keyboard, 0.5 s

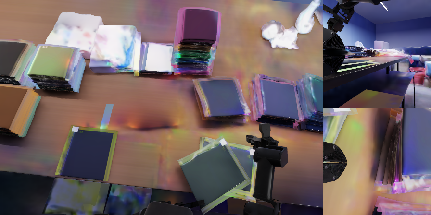R 565 1226 456, -10 82 57, 99 0 16, 0. L 254 1285 90, 97 1 23, -1 100 0, 9. Camera 1343, 2 88 48, 100 -2 0

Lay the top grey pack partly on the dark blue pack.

L> a73 w14 q7 x9
